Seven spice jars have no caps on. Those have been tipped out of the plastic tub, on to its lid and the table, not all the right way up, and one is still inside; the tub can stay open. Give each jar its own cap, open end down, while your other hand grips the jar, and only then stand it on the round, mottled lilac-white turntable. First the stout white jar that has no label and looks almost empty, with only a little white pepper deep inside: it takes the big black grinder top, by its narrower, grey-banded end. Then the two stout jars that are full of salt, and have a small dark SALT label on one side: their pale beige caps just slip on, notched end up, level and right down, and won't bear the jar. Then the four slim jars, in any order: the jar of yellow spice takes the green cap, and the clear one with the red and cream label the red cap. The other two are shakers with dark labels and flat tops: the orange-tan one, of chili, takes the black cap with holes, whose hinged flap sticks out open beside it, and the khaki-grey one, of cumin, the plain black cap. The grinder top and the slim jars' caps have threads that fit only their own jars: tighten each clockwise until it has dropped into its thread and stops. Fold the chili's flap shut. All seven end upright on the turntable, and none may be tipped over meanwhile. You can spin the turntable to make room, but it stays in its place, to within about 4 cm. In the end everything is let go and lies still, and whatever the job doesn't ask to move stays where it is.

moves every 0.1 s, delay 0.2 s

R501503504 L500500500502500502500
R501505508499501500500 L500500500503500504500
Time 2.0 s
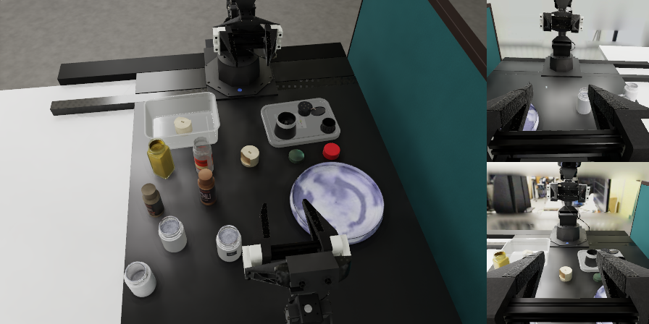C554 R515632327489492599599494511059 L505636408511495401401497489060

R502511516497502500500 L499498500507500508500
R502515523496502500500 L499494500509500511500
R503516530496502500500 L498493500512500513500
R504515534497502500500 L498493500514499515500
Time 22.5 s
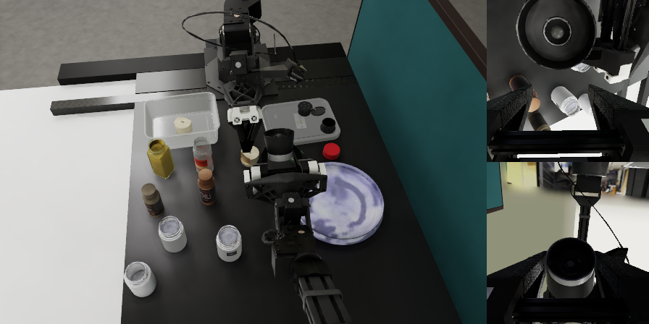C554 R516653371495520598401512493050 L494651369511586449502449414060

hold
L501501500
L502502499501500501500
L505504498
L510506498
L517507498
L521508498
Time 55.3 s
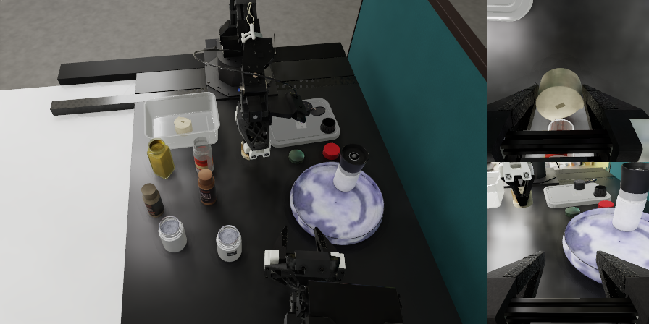C554 R529684340505513599600495496058 L497690397501600501521501402046

R488494492502496500500 L504475477
R487495493503496500500 L504476477499502500490
R486495491503495500500 L504473472
R481497489502493500500 L505468468498502500490
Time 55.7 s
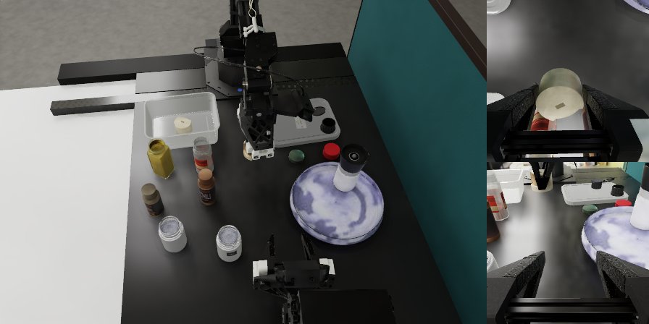C554 R522683336498513599600495503058 L498680389501600500519500402046

R486498492501495500500 L504474475
R481498489501493500500 L504474475498503500490
R474497485501490500500 L505471471499503500490
R467496481502487500500 L504473471499503500490
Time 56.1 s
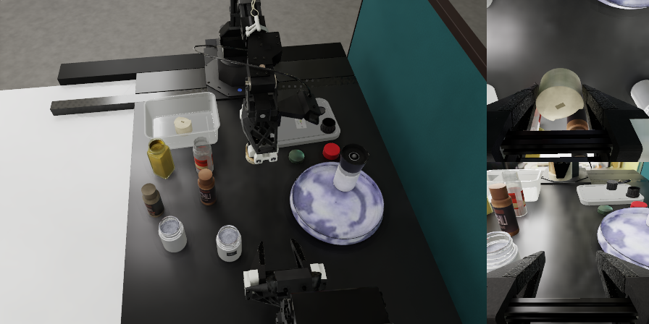C554 R515683332490512599599495511058 L500672381501600500517500401046

R468496481502487500500 L504477476
R479496488502492500500 L503483484
R485499494501495501500 L502487489
R487501497501495501500 L502489491
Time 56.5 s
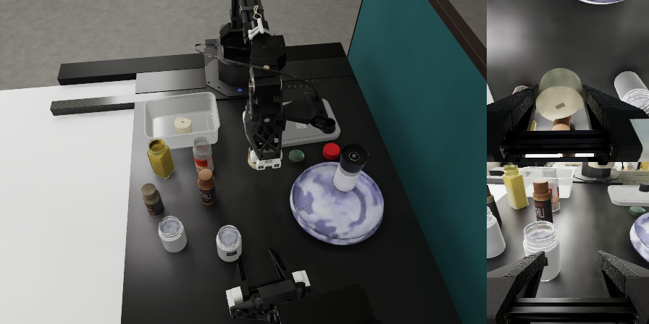C554 R504683326474512596596495526058 L501666373501600501514501401046

R489502499501496500500 L502489491
R492501500501497501500 L501488490
R494500502 L501488491
R495500505 L501489491497501500490
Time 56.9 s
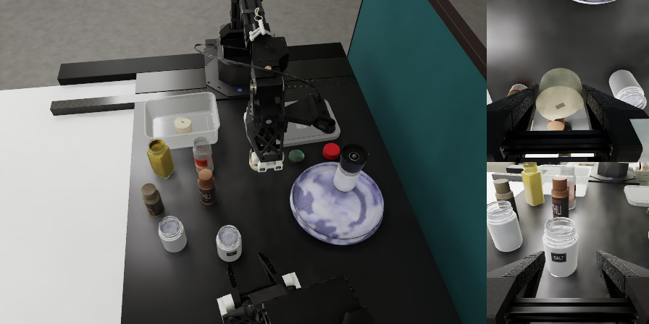C554 R499684324468512594594494533058 L501664371501600501514501401046

R495501506501499501500 L502489491
R496500508 L502489490
R497500510 L502489490
R498500510 L501489491
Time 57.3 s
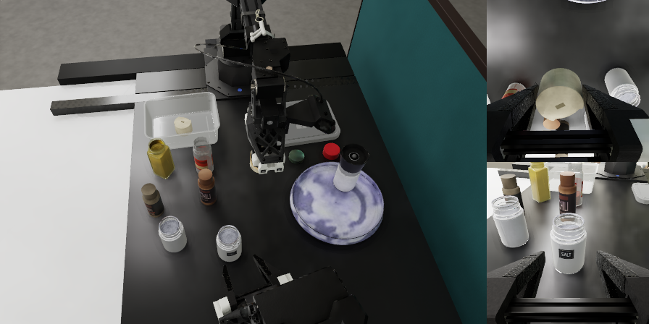C554 R496685323465513593593494536058 L502663369501600501513501401046

R497500510 L502489491
R497500511502500501500 L502488491
R497500511 L501489493
R499500512 L500491495
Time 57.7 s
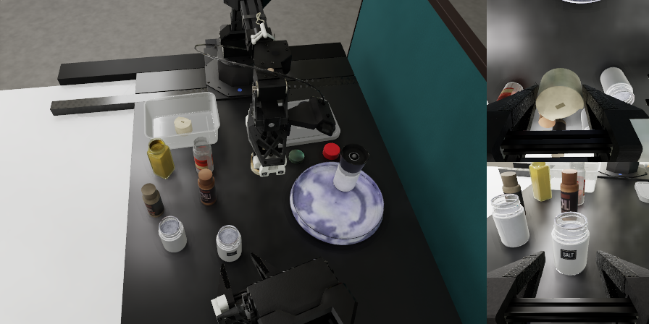C554 R495687325465513593593494536058 L502662366501600501513501401046

R501499510503502501500 L500492496
R502497508503502501500 L500492496
R502496507503502501500 L500492497
R502496507502502501500 L500494498
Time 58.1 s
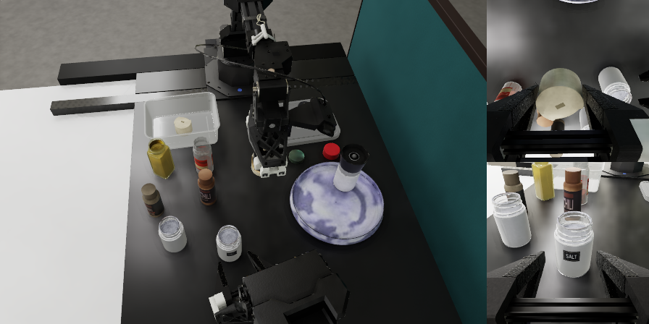C554 R494688326464513592593494537058 L502661366501600500513500401046

R502496506 L500495499
R501496506 L500496499
R501496504 L500497500
R501497503 L500497500
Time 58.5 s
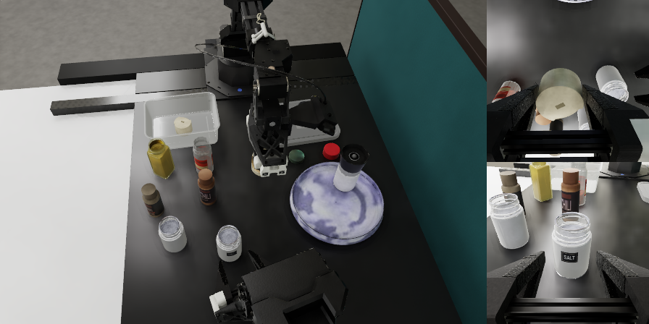C554 R494688327464513593593494536058 L502660365501600499513499401046

R501498502 L500498500
hold
hold
hold
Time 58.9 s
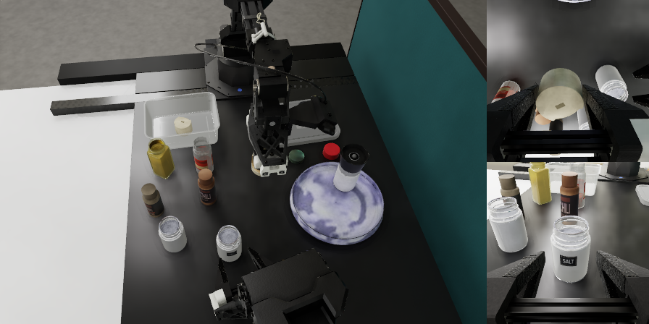C554 R494687328465511593593494536058 L502660365501600499513499401046

hold
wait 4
R499502503
R498505506
R495509515
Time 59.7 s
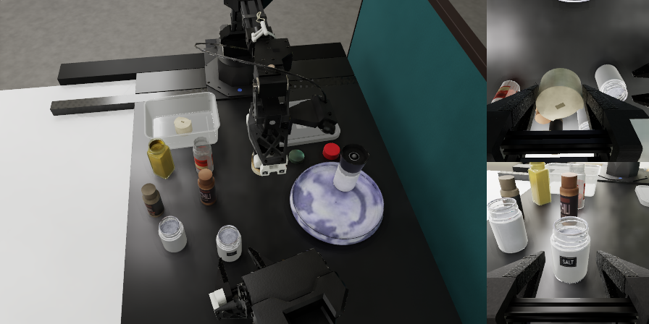C554 R494687328465511593593494536058 L502660365501600499513499401046

R492512521
R491512526
R490511528
R492507522
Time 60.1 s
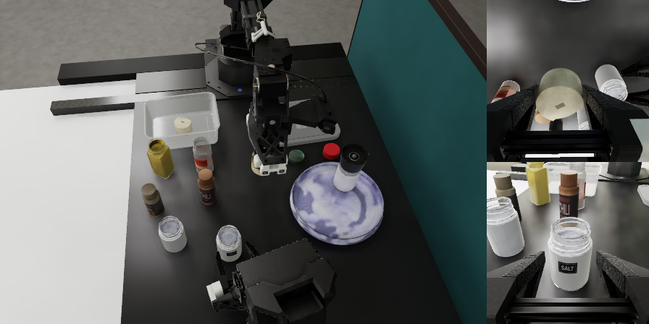C554 R492690333465511593593494536058 L502660365501600499513499401046

R494505517
R497503509
R499502505
R500501502
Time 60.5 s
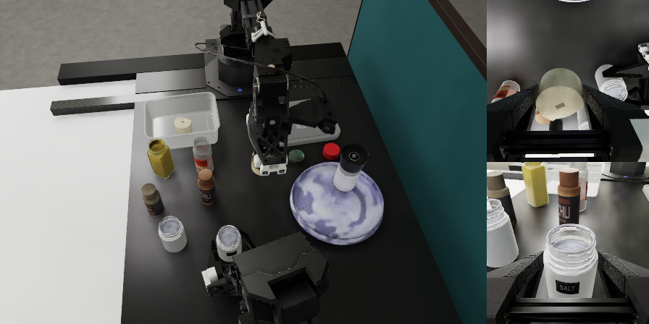C554 R489692340465511593593494536058 L502660365501600499513499401046

hold
hold
hold
R500500501500500500460
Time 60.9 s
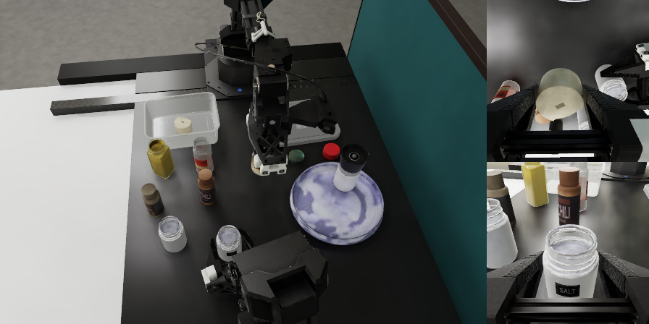C554 R489692341465511593593494536058 L502660365501600499513499401046

R501499501500500500460
R500499500500500500460
R500500500500500500460
R500500500500500500460
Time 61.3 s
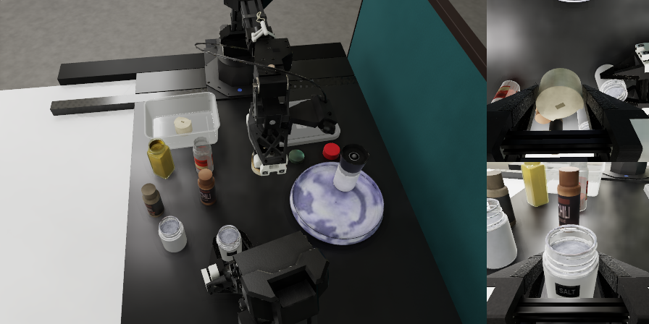C554 R489692341465511593593494536049 L502660365501600499513499401046

R500499500
hold
R501492501
R501484502
R506474508501502500490
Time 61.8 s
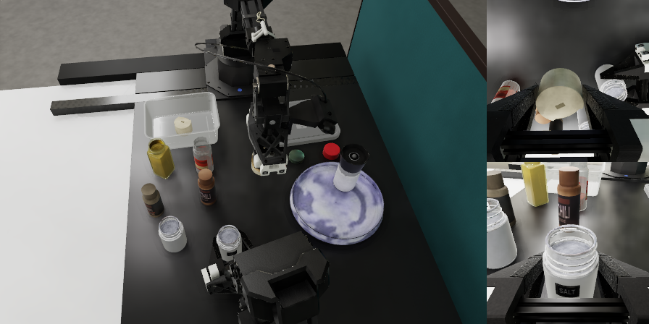C554 R489692341465512593593494536049 L502660365501600499513499401046

R510469513501504500490
R516473522501507500490
R519478529502508501490
R522485534502509501490
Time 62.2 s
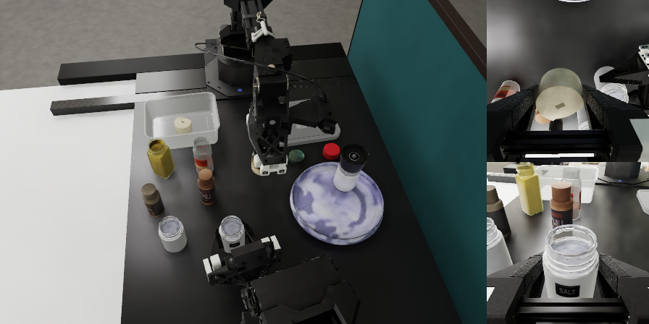C554 R492686344468513594594495533049 L502660365501600499513499401046

R523490536502509500490
R522492536502508500490
R520495532502507500490
R515496526502505500490
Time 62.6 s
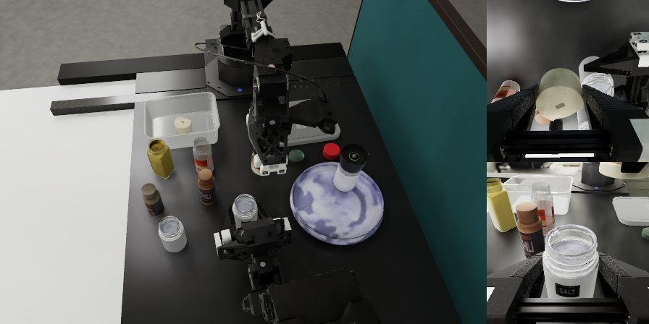C554 R499682355478512597597495523049 L502660365501600499513499401046

R509496518502503500490
R505496513
R504496510501501500490
R503496509
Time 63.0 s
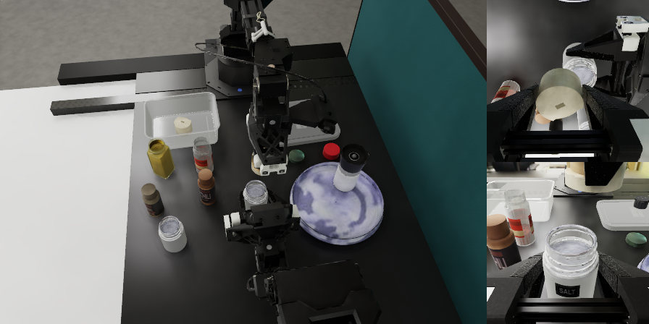C554 R505682363484512598598495517049 L502660365501600499513499401046

R504496509501501500490 L500503500
R504495510 L500505501501501500490
R504495510502502500490 L500508501
R503495510 L500509501
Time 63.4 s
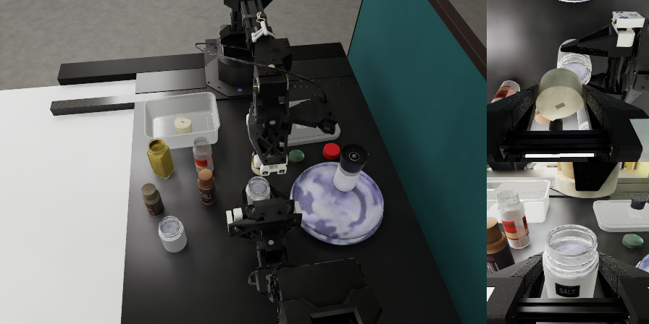C554 R506682365485513598599495516049 L502660365501600499513499401046

R503495510 L500511500
R504495510502501500490 L500512501
R503495508 L500509501
R503496508 L500508500
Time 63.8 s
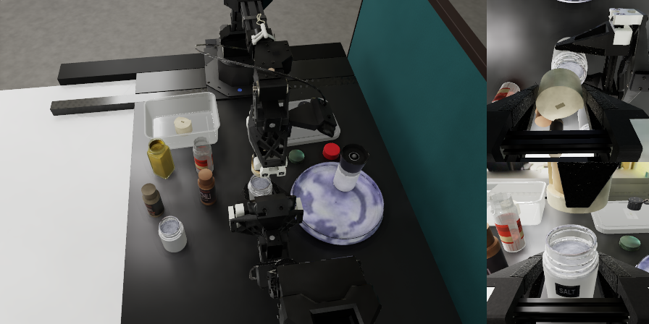C554 R508682367487513598599495514049 L502662365501600499513499401046

R503495509502501500490 L500509500
R503495507 L500508501
R501495505 L500506501
R500495504 L500504501
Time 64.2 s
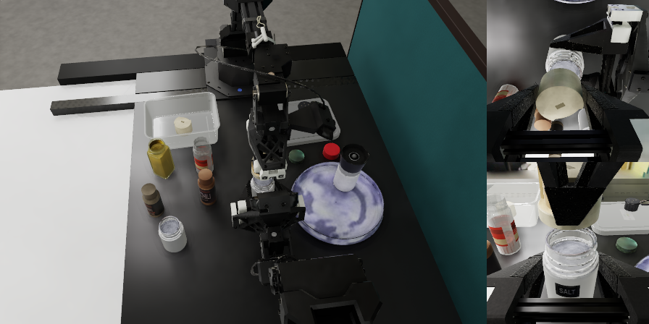C554 R509682369488513598599495513049 L502664365501600499513499401046

R500496503 L500503501
R500495503 L500503500
R500495503 L500503500
R500495503 L500502500
R500496502 L500502500
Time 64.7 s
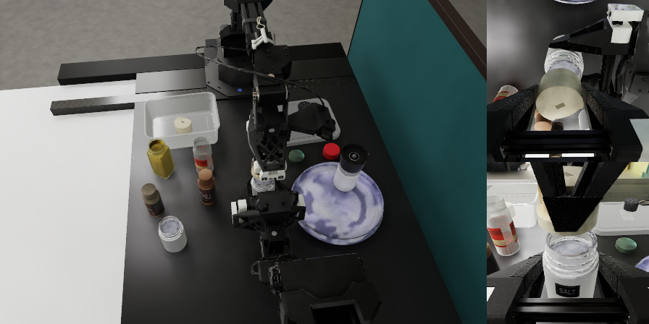C554 R509681369488512599599495513049 L502665365501600499512499401046

R500498501 L500502501
hold
hold
hold
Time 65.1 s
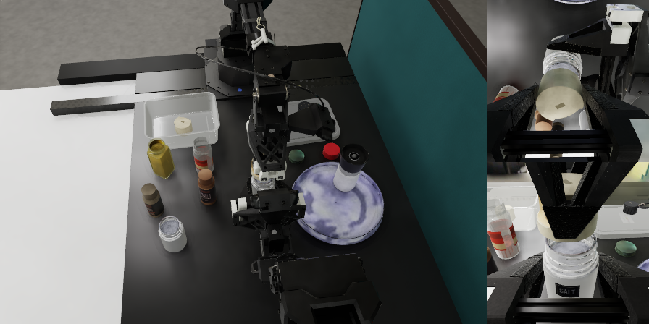C554 R509681370488511599599495512049 L502665365501600499512499401046

hold
L501502499
L502502498
L502505498
L503507498
L502506498
L501505499
L500504500
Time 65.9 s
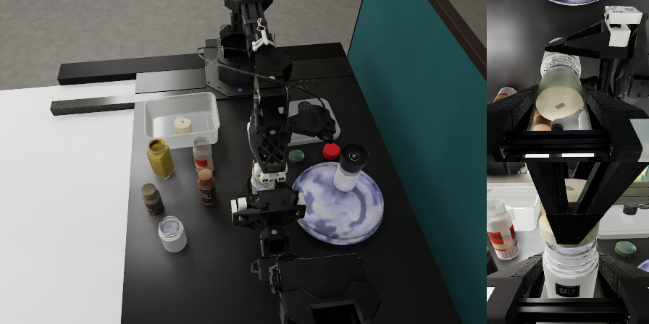C554 R509680370488511599599495512049 L503666365501600499512499401046

L500504500
L500503500
L500503500
hold
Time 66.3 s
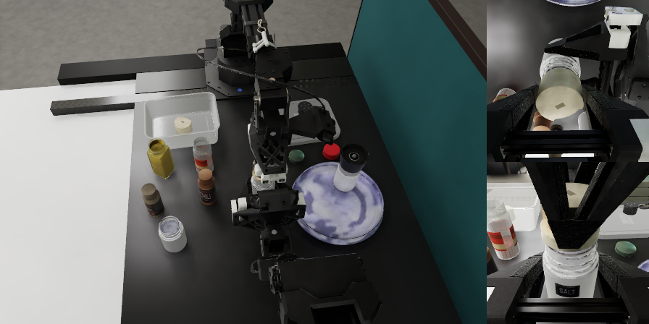C554 R509680370488511599599495512049 L503666365501600499512499401046

hold
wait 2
L500500500500500500508
L500500501
L500502501
